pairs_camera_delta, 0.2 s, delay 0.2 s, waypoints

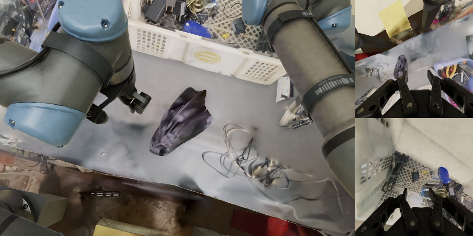R 238 -329 847, -25 2 97, -94 23 -25, 64. L -121 -38 625, -7 28 96, -84 -53 9, 59. Camera 849, 16 -23 -96

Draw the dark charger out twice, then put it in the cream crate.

R: position x=+27 y=-8 z=-113 rotation rx=+0.5 ry=-0.1 rz=+0.1 grip=+1 | L: position x=+0 y=+0 z=+1 rotation rx=+0.3 ry=+0.6 rz=-0.1 grip=+1
